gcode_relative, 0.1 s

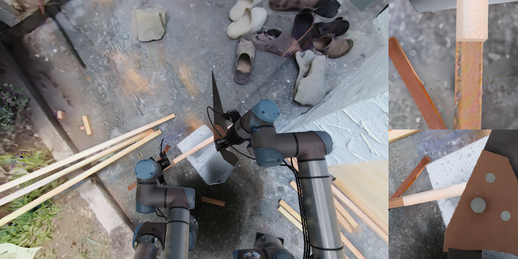R 412 145 325, -32 27 -91, 47 -79 -40, 30. L 256 408 115, 0 0 -100, -72 -70 0, 22. Camera 276 230 1242, 19 5 -98, 23 -97 0

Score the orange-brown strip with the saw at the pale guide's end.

T1 G91 G1 X27.3 Y9.5 Z-20.8 A-1.7 B-1.4 C-0.6 S0.0
T2 G91 G1 X0.0 Y0.0 Z0.0 A0.0 B0.0 C0.0 S0.0
